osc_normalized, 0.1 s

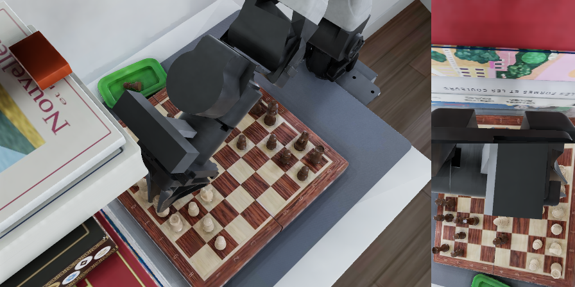R 378 30 65, 83 0 -55, 1 -100 1, 14. Camera 438 209 573, -30 -34 -89, -75 66 -1

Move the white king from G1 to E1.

[0.003, 0.000, 0.007, 0.004, -0.007, 0.004, 0.27]
